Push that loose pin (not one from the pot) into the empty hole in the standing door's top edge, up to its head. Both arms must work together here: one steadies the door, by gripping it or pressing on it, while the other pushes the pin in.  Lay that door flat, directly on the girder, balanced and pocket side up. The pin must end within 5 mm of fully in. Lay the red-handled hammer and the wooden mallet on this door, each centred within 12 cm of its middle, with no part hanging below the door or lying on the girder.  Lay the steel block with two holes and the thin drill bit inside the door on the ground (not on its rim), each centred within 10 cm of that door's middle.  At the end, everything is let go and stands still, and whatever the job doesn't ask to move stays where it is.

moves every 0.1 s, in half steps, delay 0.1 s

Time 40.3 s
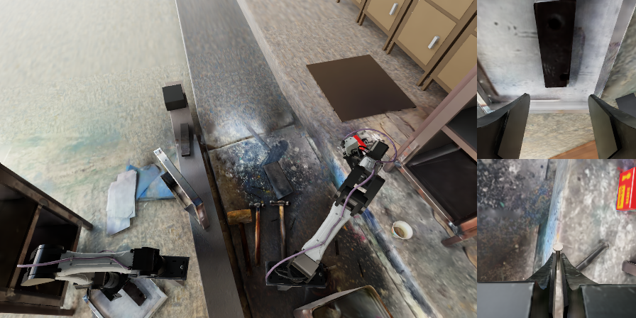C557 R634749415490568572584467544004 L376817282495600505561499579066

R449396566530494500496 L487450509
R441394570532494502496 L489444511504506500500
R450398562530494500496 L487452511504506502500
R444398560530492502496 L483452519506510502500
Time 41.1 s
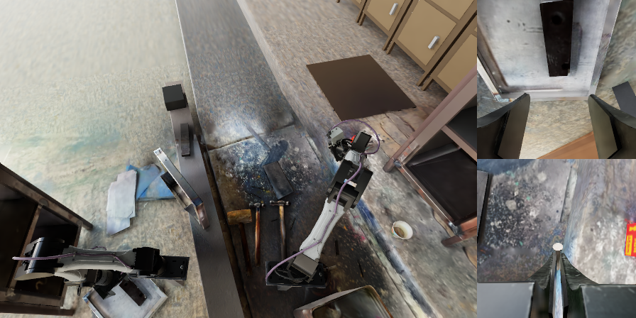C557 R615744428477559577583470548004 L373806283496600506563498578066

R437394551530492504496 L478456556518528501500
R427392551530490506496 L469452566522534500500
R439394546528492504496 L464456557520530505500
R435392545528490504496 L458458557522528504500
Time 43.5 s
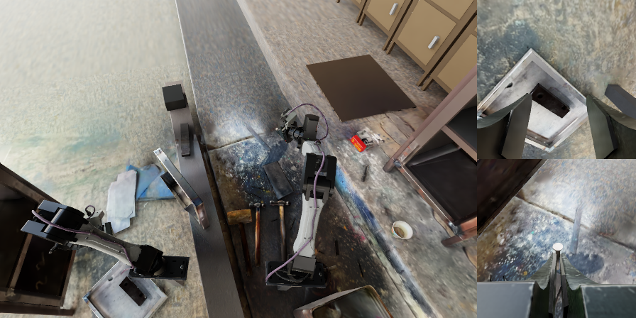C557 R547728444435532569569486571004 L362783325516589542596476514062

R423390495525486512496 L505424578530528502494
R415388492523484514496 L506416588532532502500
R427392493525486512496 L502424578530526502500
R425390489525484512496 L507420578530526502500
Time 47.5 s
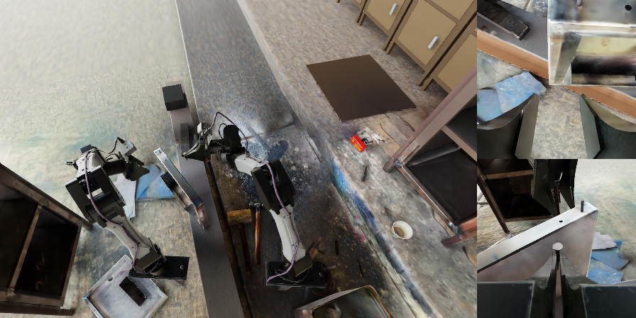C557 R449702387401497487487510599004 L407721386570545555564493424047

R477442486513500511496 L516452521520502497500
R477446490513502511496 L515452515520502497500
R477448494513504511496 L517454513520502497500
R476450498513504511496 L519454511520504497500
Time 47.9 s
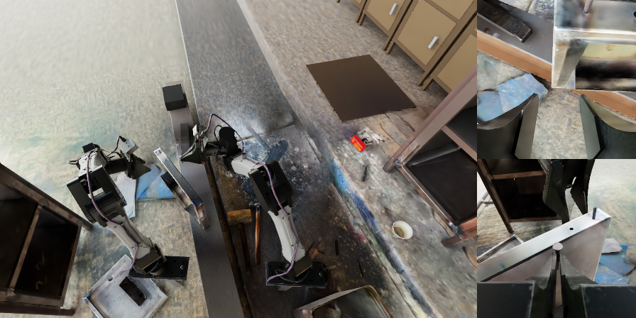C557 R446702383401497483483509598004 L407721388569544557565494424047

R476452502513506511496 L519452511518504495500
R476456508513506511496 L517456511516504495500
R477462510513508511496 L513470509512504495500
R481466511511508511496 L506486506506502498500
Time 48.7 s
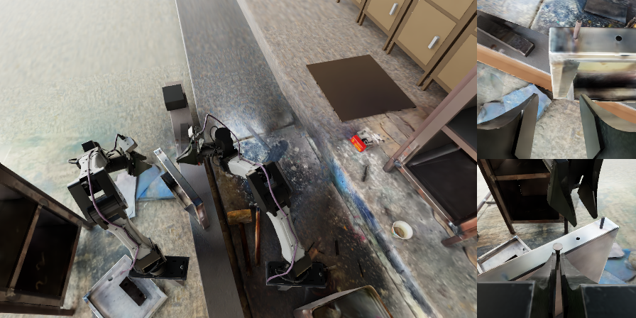C557 R443701381402496481481508598004 L410715389572538558564498423047

R489466515511510509496
R491468513509508509496
R495474508507506508496
R498484504504504506496
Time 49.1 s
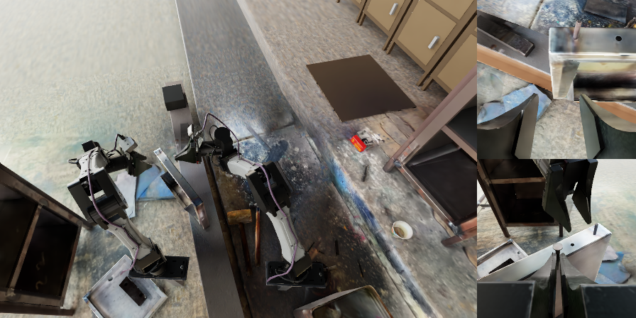C557 R442698383401494484484504599004 L410715389572538558564498423047

R500492500
R500496498
hold
hold
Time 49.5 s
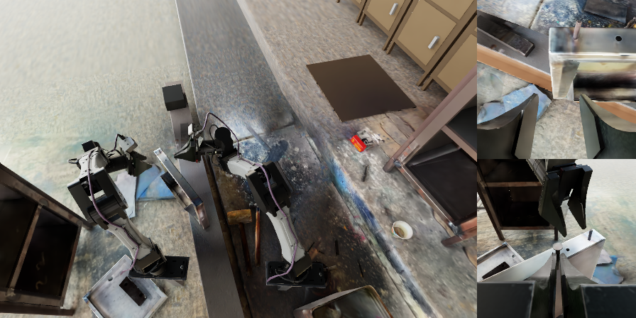C557 R441696384401492486486502599004 L410715389572538558564498423047

hold
hold
hold
hold
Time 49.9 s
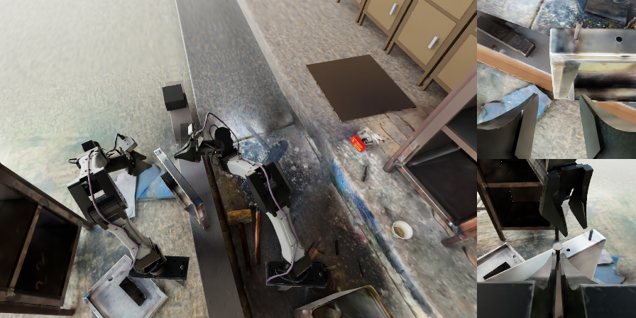C557 R441696384401492486486502599004 L410715390571538559564498423047

hold
R486502503 L511508509
R472502508 L523514520
R472502508 L523514518
R467512514 L525522516
R469526518494502494496 L519528513496494498500
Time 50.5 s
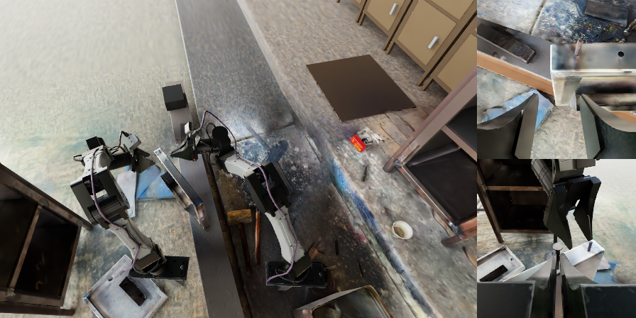C557 R438693383402490484484499599004 L413714393572538558563500422047

R471532522491502493496 L517530509496494498500
R473534518491502493496 L515528509496494500500
R477532516491502493496 L509522507
R477530514493502492496 L508522505
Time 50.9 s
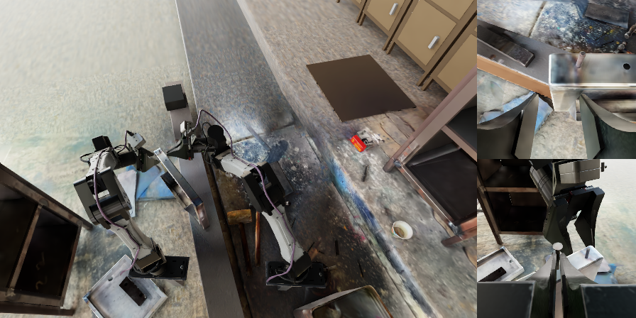C557 R434694385402490484484499599004 L417716396572537559564499423047

R483528513493502492496 L506522502
R483530511493502492496 L508524501
R485532511496502494496 L508524501
R483534509496502494496 L512526503
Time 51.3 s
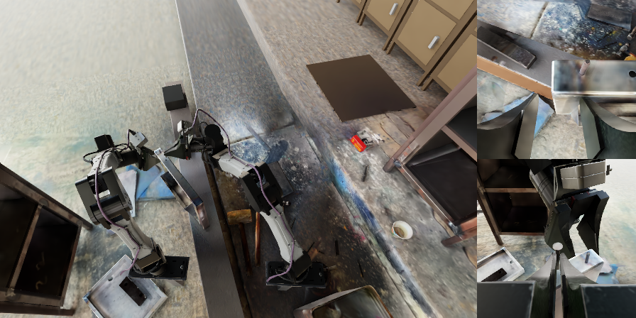C557 R431694385402491484484500599004 L418717397571538560564500423047

R487534509496502494496 L510524499
R491528509496504494496 L506524498
R493524511498504494496 L502522494
R495522510498504494496 L502522494
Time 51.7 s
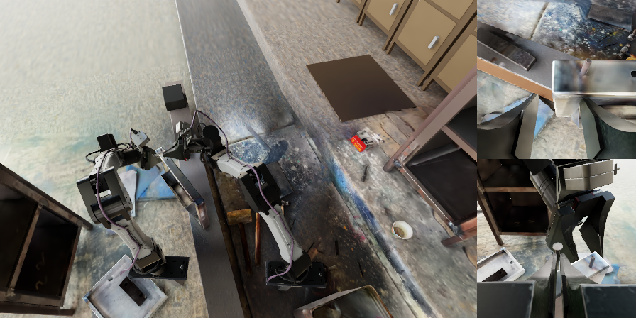C557 R430695385402491484484501599004 L419717398571538560564500423047

R497522510498502494496 L501522492
R497520508 L501522492496500500460
R497520508 L502518494496500500460
R498518506 L500512498498500500471
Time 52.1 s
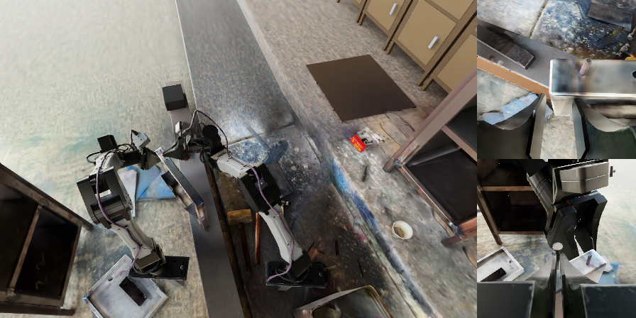C557 R430696386402492485484501599004 L419718397571538559565499424024

R498512504 L500510498498500500483
R500504502 L500510498498500500483
L500510498498500500483
R500496500 L500510496
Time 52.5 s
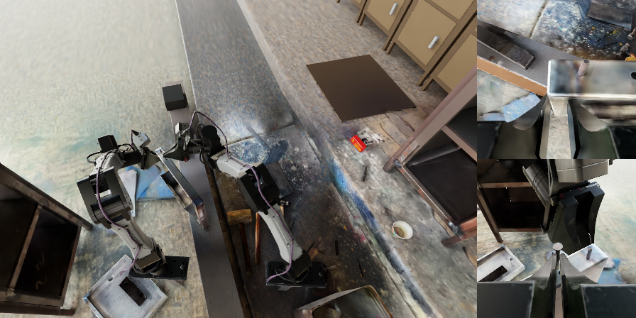C557 R430699386401494485485503599004 L419718398571538559564499424018

R500496500 L500510496
R500496500 L500510496
L500510498
L500510498
L500510498
L500510496
L500510496
R502502502 L500510498
R504504504 L500510498
R506506506 L500510496
R507510510 L500510496
R507508508 L500510498
R504504504 L500510498
R504498502 L500510496
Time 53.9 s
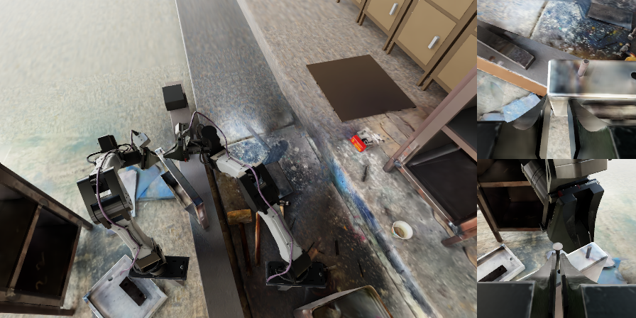C557 R429700386401494485485504599004 L419718398571538560564500424018

R506496502 L500510498
R506496502 L500510498
R504496502 L500510496
R504496502 L500510496
R504498502 L500510498
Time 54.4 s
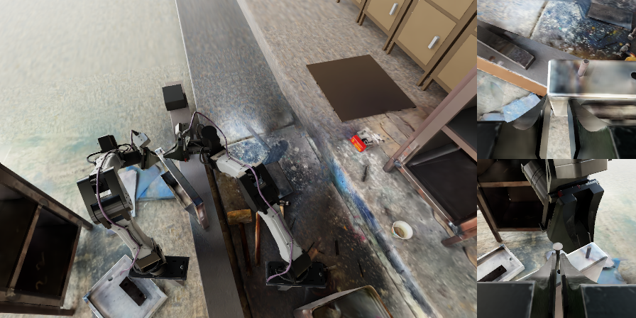C557 R429700386401494485485503599004 L419718398571538560564500424018

R504500502 L500510496
L500510496
L500510496
L500510498
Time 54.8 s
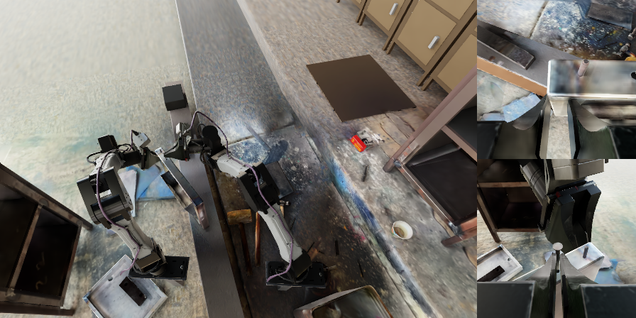C557 R430700387401493485485502599004 L419718398571538560564500424018

L500510498
L500510498
L500510498
R500504500 L500510498
R500506500 L500510496
R500510500 L500510496
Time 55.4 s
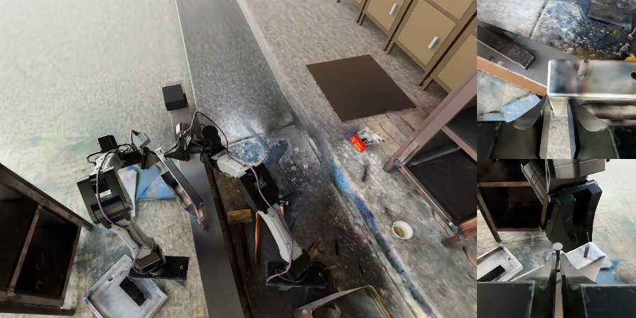C557 R430700387401493485485502599004 L419718398571538560564500424018

R500512500 L500510498
R500514500 L500510498
R500516500 L500510496
R500518498 L500510498
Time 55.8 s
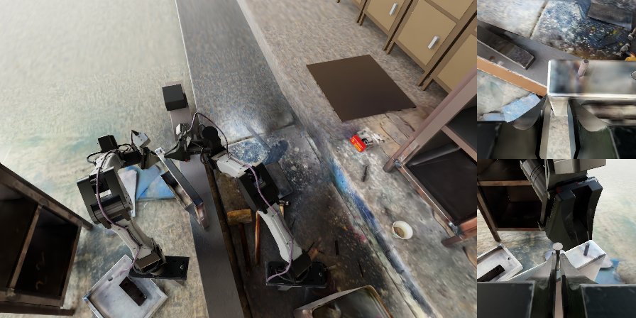C557 R430701387401493485485502599004 L419718398571538560564500424018

R502518498 L500510498
R502520498 L500510498
R502522498 L500510498
R502522498 L500510496
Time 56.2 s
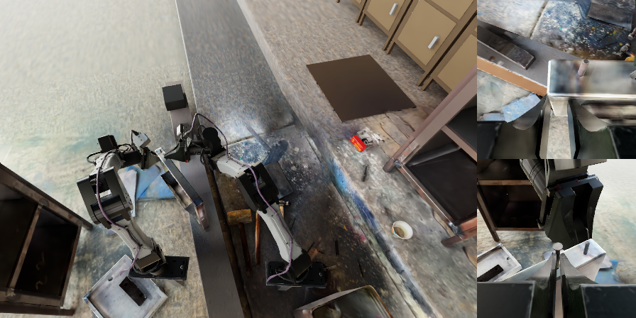C557 R430702387401493484484501599004 L419718398571538560564500424018

R502522498 L500510496
R502518498 L500510498
R502518498 L500510498
R502516498 L500510498
R502516498 L500510496
R502516498 L500510498
R502514498 L500510496
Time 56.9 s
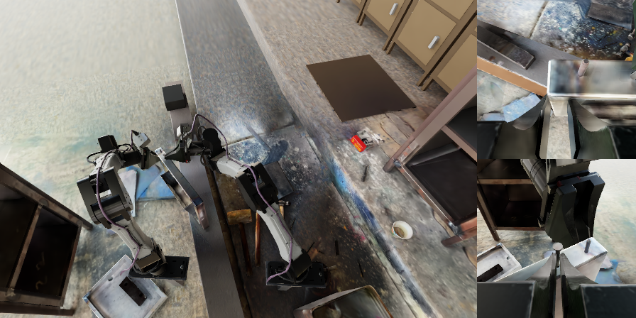C557 R430703387402493484484501599004 L419718398571538560564500424018

R502510498 L500510496
R502504500 L500510496
L500510496
L500510498
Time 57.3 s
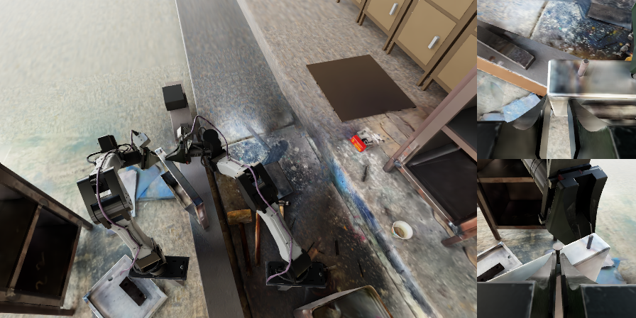C557 R430705387402493484484502599004 L419718398571538560564500424018

L500510498
R500502500498500500516 L500510496
R500502500498500500516 L500510498
R500502500498500500514 L500510496
L500510496
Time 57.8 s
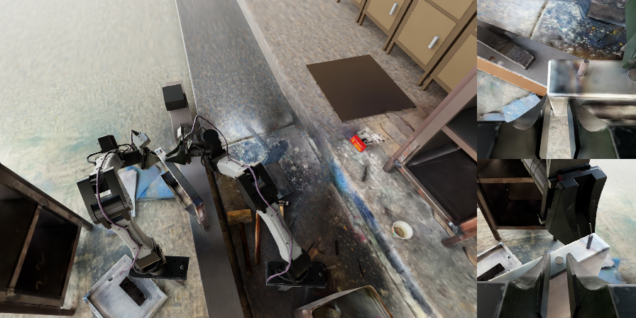C557 R430705387402493484484502599019 L419718398571538560564500424018

L500510498
L500510498
L500510498
R496498500502500494500 L500510498
R494494500503500486500 L500510498
R492490501503500480500 L500510498
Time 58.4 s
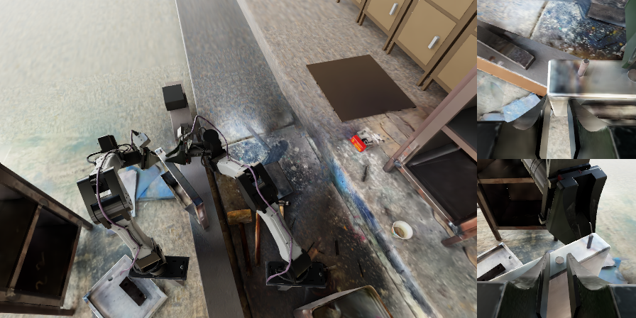C557 R430705387402493484484502599019 L419718398571538560564500424018

R500500500500500500500 L500510498
R500500500500500500500 L500510498
L500510496
L500510498
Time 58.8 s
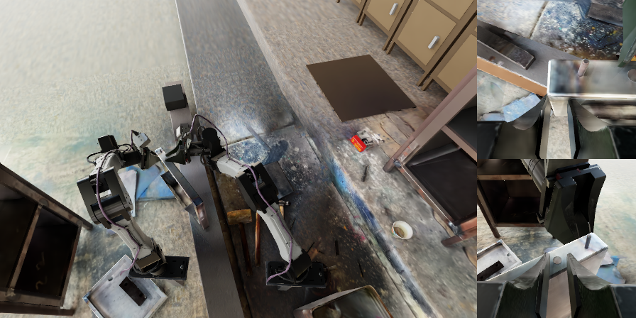C557 R430705387401495484484501599020 L419718398571538560564500424018

L500510498
R498494498 L500510498
R498490498 L500510496
R498486498 L500510496
R496484496499500492494 L500510498
R494482496501500488494 L500510498
R492478497501500482490 L500510498
R494476498503502480493 L500510498
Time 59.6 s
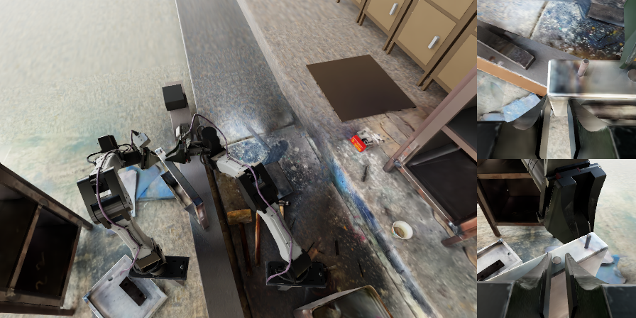C557 R429705387401498483483502599013 L419718398571538560564500424018

R494474496502502478487 L500510496
R492474497504504476490 L500510496
R494482496505504482491 L500510496
R496486496507506487491 L500510496
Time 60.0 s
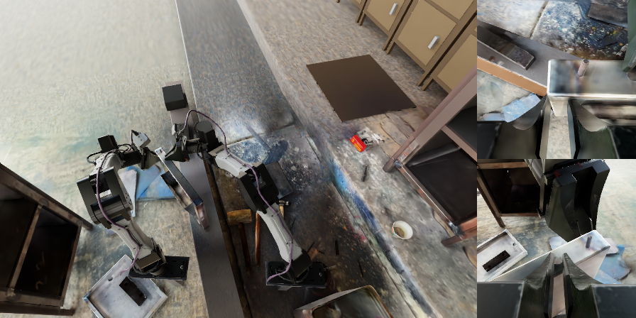C557 R429705387402506482482505598010 L419718398571538560564500424018

R496490496508506493491 L500510496
R496494498506506494491 L500510496
R496500498504508494491 L500510496
R496504498502508494491 L500510496
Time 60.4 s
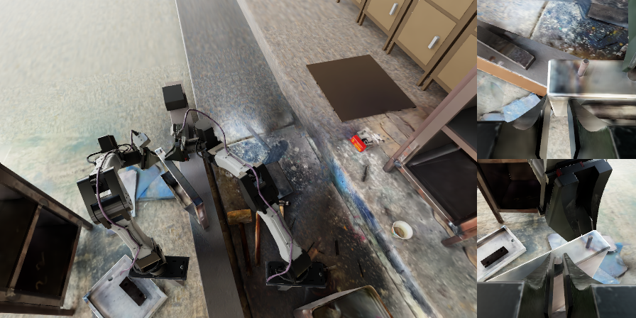C557 R429705387402508481481503598010 L419718398571538560564500424018

R500500500500500500491 L500510496
R500500500 L500508496
L500510496
L500510496
R498500498500500500514 L500508496
R498500498500500500513 L500510496
R498500500500500500511 L500510496
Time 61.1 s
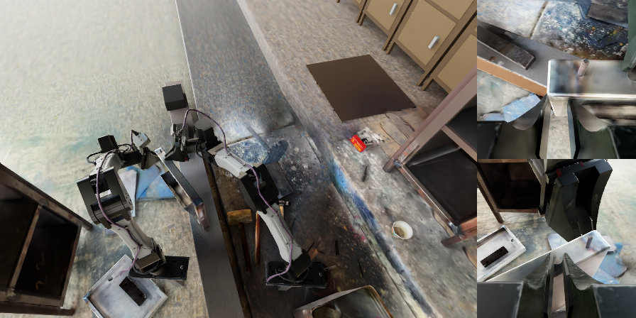C557 R429705387402508481481503598016 L419718398571538560564500424018

L500510496
L500510496
L500510496
R500476500 L500508496
R500452500 L500510496
R502434496500506498500 L500508496496500498525
R505420492500510496500 L498508496496500498525
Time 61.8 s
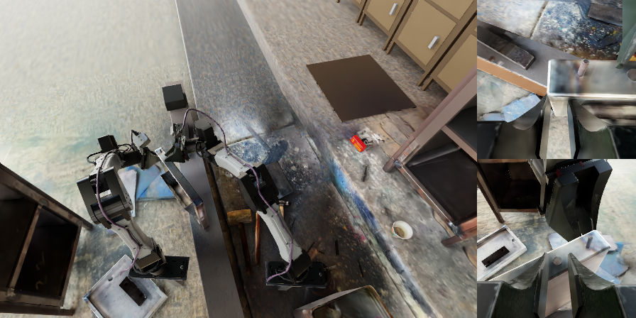C557 R429704387402509481482504598022 L419719398571538560564500424019

R511426485500516494500 L498508496496500498522
R514420477503520492500
R516426469505524492506
R516432467507526491506
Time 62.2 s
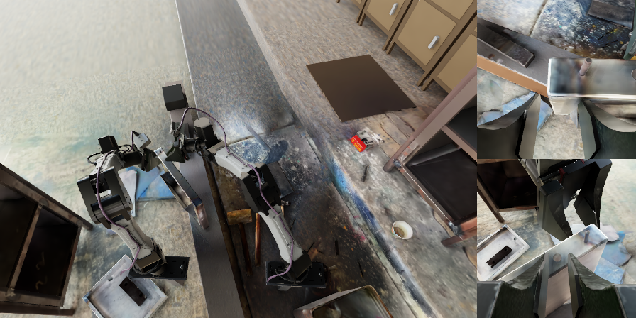C557 R430704387402514488489511599022 L419720397570539559565499424042

R518440469507528491508 L483486485
R520446473507532489500 L466474474
R524448474507536487507 L451462465500500502500
R526446472507540485500 L445450462500500504500
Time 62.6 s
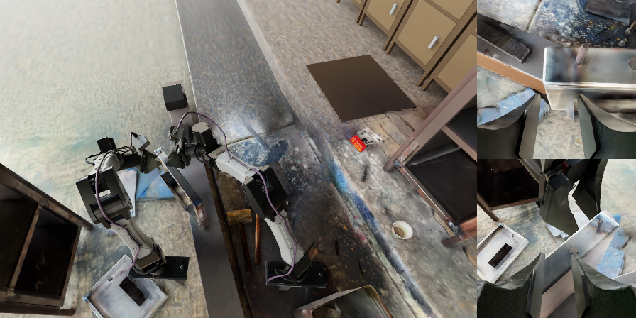C557 R433704382403523501504513599031 L416720395570541559565498424042

R530444468507544483507 L455448457497502508500
R534446466505548484505 L465450454491504511500
R536448465503552482508 L467452452485504513500
R540454469501554482506 L464454450481502515500
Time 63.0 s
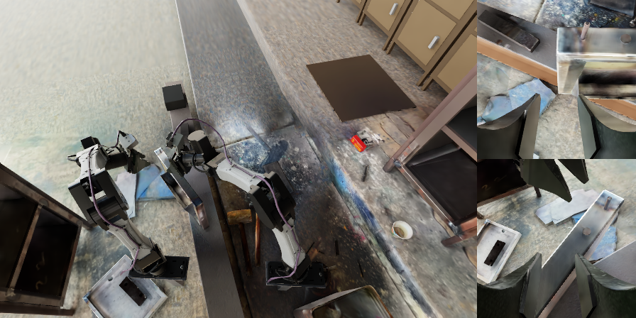C557 R436704375409537521527512596041 L407712390567546558565501424042

R542458471501554480508 L464460448479502518500
R546462473501556480506 L464466446477500516500
R548464473499556480508 L477478458481500509500
R552464470499558480505 L488490469484500505500
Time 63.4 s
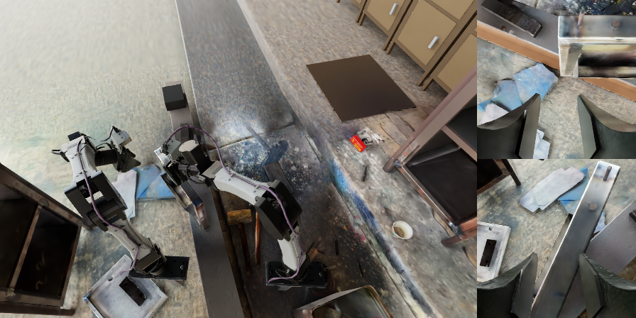C557 R439705369422549540549508587050 L401705385563555555565502424042

R554466470499556480508 L498498478488500501500
R554470474499552482506 L499498486492500501500
R551470478499544486500 L497494492
R545476487499534490500 L496492494
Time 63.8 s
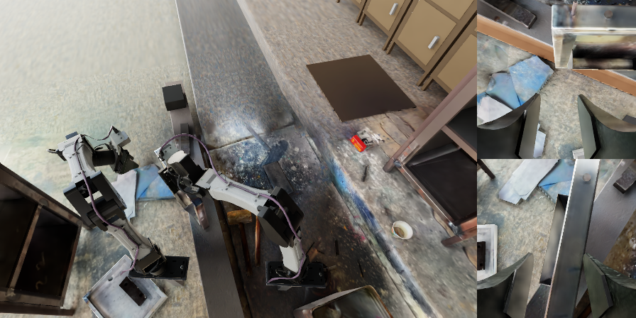C557 R443706364438557555567502574058 L402706382563558552564499423042

R539480491500524494500 L496494496
R533484492500518494500 L496496496
R522478494502514500500 L496498498
R516480493504510502500
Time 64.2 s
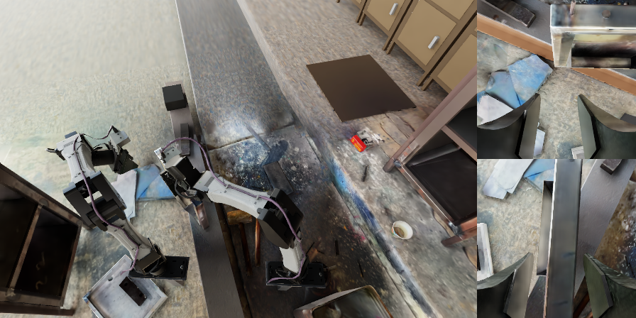C557 R446708364446561558574500568058 L401705382563558551564499423042

R513482491504508504500
R512480493504506504500
R508470495504506506500
R504460498507504508500
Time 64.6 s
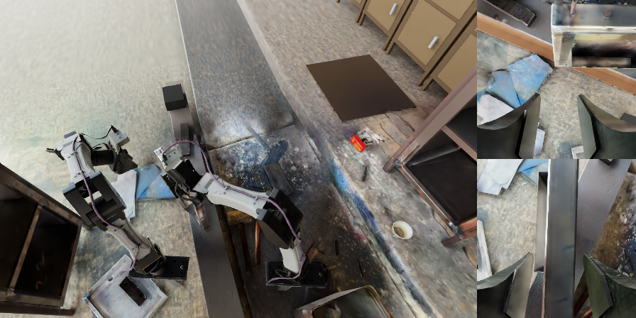C557 R448711363449563559575499566058 L401705382563558552564499423042

R502460498507504508500
R502460498507502508500
R502462498507502508500
R502462498507502508500
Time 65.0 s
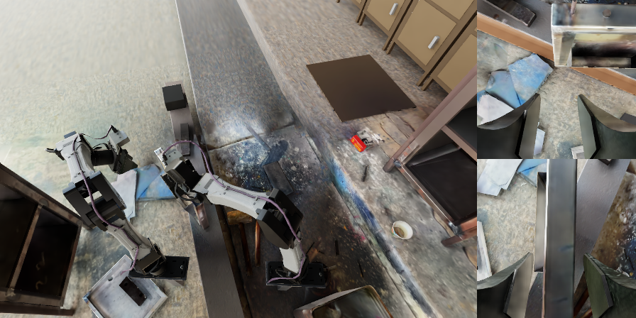C557 R448711363450563560576499565058 L401705382563558552564499423042

R502464498507502508500
R502470500504502506500
R500484500
hold
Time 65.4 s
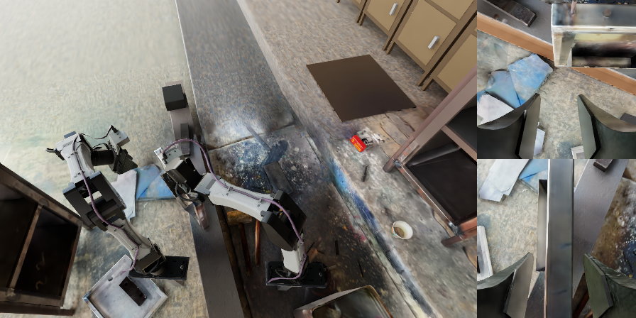C557 R448706362449560562577499564058 L401705382563558552564499423042

R498504502
R498504500
R498504500
R498504500
R498504500
R498504500
R498504500
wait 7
R489512513
R478520526
R470528536
R463526543500502502500
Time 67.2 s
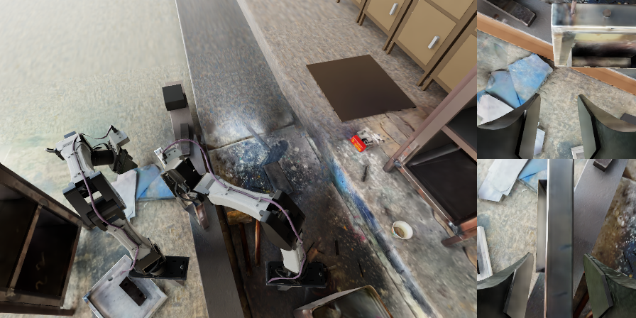C557 R447708363450560562577499564058 L401705382563558552564499423042

R467516538
R473506540502500506500
R477502540502500506500
R477504538502500506500
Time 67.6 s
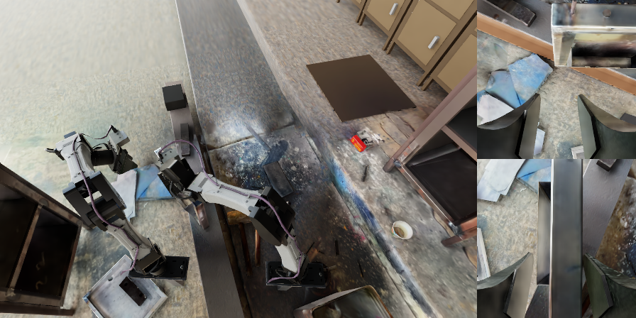C557 R444713366451561562577498564058 L401705382563558552564499423042

R480502529
R485500521
R489496517
R489492517
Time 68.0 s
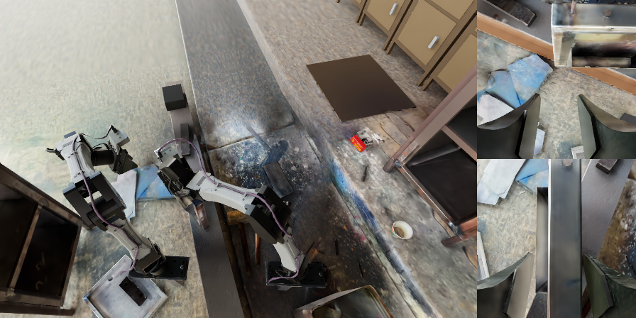C557 R442714368451561562578498563058 L401705382563558552564499423042

R491492517502498506460
R493494515502498504460
R495500508500498502460
R494500504500498502468
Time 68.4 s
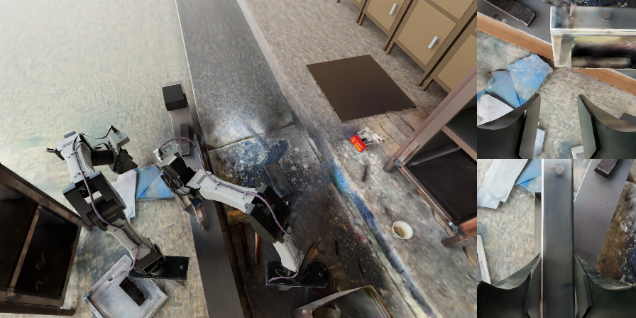C557 R442713370450560563578499563033 L401705382563558552564499423042

R494500504500498502468
R494500504500498502468
R507500516497496508490
R520500525491496513490
R535500536485498521490
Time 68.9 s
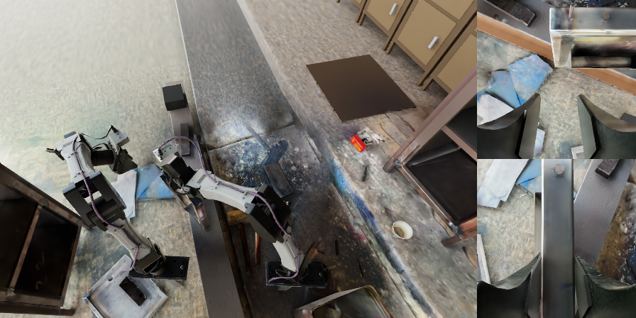C557 R442713371449560561577501564033 L401705382563558552564499423042

R543504539482498523490
R553510538478498528490
R557514540476498530490
R561520540474496532490
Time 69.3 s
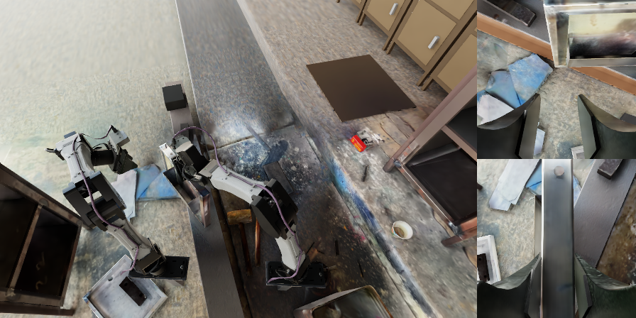C557 R448713379441559555575515564033 L401705382563558552564499423042

R559522540474496532490
R557528536472496530490
R553532534474494530490
R551538537472494530490
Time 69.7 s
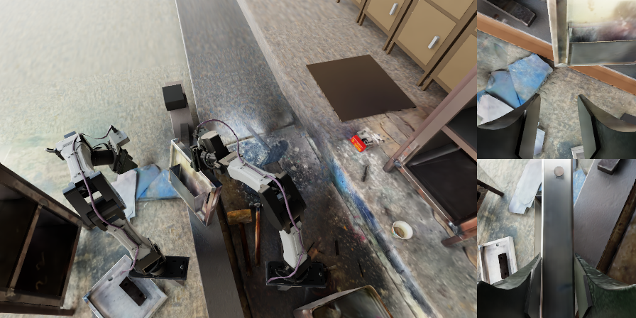C557 R459716388431556546570537561033 L401705382563558552564499423042

R551542537470494532490
R547548537470494532490
R544550533470494532490
R540554529470496532490
